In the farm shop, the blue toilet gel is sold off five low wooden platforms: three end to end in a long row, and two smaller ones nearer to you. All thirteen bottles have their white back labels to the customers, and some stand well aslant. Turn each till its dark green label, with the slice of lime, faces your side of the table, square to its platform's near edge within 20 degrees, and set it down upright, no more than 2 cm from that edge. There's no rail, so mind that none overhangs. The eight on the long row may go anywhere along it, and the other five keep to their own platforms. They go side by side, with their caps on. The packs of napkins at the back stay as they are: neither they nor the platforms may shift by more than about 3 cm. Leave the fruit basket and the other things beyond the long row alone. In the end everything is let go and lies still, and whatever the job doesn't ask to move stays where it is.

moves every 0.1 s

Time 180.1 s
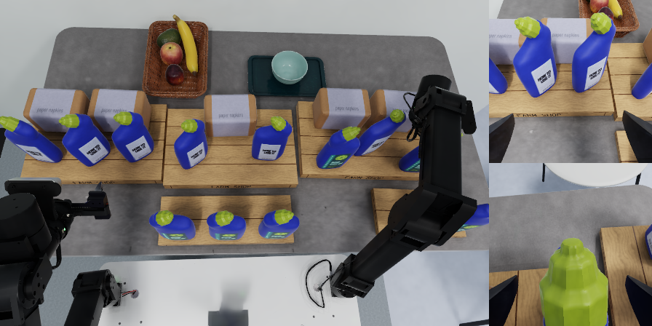C567 R643684344569572496492501400087 L426659307500563577600500500087

R472487503502494511500
R463481506503492514500
R453478515503489515500
R447478521501486514500
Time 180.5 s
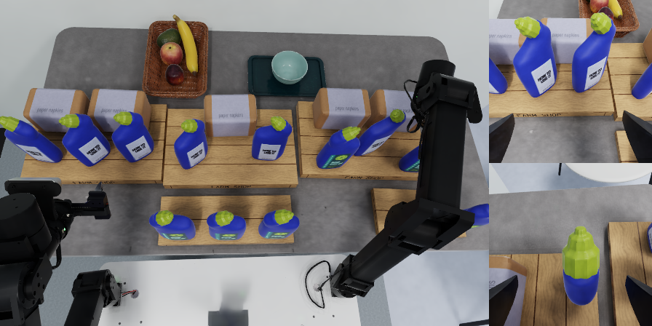C567 R632670347566575507502507400087 L426659307500563577600500500087

R441485525498483511500
R439492525495482509500
R441501519492481507500
R445507512490481505500
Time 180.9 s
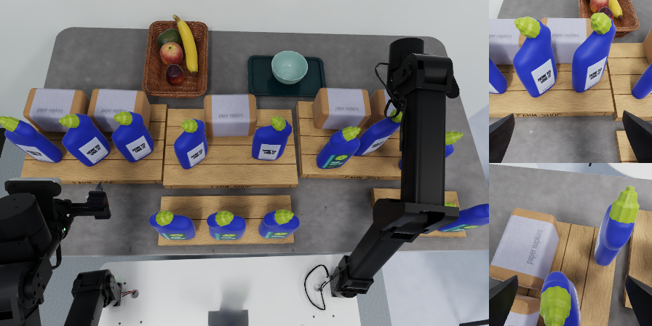C567 R615662355562576518520507402087 L426659307500563577600500500087

R457510506491485504500
R467512504492488504500
R480513502493493505500
R488513500494496506500
